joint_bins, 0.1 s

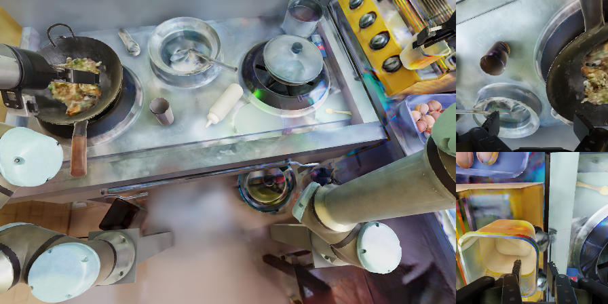R joints 47 -83 96 -123 -80 -44, 575 -650 284, 35 -8 -93, -6 99 -11, 33. L joints 71 -115 128 -139 -90 -6, 459 352 306, 54 -19 -82, 24 97 -6, 88. Camera 82 16 753, 32 -6 -94, -6 -100 4

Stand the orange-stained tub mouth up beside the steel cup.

128 130 129 125 128 128 88 128 128 128 128 128 128 255
